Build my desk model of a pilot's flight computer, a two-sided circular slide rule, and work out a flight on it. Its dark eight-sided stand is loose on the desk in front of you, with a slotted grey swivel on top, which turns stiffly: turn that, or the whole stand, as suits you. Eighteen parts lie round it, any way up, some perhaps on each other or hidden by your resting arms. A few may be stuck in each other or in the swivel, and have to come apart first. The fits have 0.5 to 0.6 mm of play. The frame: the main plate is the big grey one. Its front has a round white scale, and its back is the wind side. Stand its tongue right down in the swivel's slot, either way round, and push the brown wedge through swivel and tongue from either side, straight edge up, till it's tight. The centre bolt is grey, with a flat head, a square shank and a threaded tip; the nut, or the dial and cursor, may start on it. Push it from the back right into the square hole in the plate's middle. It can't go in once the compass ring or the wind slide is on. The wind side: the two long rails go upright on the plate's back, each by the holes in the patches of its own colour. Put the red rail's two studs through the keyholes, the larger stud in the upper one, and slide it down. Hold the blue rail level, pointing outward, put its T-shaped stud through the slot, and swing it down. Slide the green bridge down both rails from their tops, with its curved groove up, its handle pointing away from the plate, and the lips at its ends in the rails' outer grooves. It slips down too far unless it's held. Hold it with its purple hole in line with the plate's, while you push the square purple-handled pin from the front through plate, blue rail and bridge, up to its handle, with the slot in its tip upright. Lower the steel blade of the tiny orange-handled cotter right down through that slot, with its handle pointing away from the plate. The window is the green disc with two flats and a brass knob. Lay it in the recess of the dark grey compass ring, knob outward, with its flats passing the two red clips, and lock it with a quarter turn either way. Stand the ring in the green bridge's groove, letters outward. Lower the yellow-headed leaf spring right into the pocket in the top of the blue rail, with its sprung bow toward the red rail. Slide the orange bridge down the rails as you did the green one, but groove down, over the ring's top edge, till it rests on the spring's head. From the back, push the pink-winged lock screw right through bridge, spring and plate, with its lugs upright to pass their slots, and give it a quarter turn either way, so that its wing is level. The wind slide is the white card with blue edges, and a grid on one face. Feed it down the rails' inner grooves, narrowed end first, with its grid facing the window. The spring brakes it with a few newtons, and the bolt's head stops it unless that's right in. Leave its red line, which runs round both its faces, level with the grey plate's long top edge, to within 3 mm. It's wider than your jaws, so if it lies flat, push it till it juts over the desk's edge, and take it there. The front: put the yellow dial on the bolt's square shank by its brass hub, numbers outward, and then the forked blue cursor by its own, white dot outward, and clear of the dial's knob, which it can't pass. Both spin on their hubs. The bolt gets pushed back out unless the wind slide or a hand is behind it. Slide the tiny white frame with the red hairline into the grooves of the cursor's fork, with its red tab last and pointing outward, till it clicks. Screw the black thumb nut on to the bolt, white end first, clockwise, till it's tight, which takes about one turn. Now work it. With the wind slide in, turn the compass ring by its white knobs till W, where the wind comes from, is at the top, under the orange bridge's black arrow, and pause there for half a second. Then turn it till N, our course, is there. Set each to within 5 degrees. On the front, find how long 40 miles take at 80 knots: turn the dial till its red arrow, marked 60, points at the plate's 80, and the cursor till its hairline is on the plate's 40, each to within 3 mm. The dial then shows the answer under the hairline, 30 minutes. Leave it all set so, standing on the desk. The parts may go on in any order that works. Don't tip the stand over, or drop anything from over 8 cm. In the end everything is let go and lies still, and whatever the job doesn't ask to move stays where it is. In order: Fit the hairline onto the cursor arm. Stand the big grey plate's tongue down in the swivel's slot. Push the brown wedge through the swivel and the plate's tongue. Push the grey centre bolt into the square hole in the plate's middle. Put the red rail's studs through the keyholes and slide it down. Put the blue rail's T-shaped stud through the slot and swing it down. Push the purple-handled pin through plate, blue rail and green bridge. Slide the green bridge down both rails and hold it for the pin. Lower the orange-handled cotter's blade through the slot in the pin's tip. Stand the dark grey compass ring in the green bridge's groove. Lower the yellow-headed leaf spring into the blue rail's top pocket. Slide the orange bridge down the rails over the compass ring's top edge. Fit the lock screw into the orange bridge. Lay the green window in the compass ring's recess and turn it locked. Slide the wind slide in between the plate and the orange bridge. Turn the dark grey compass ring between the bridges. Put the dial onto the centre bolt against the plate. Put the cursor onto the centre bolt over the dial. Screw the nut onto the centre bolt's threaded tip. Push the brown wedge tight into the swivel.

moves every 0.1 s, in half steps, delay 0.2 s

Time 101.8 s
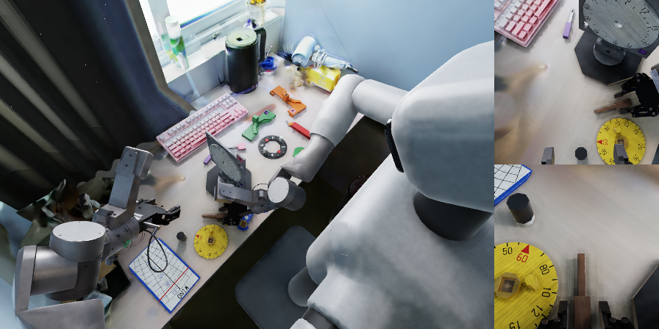C559 R477698321429570502502499600029e570621377 L451642308516579560596500473057e465594190

R496504499
R494504499
R496504499500500500471
R498502498500500500471
R500500498500500500483
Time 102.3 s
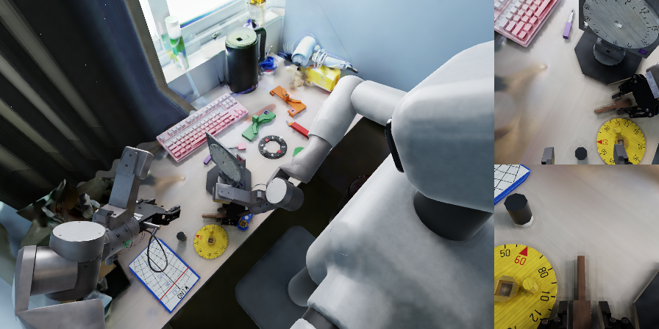C559 R476699321429570502502499600023e569621377 L451642308516579560596500473057e465594190

R500500498500500500485
R500500498500500500485
R500500498500500500485
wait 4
L499502508502502500500e497502505
L496506527506508499500e485508518
L492514554510514499500e469520539
L493526576516520498500e460534556
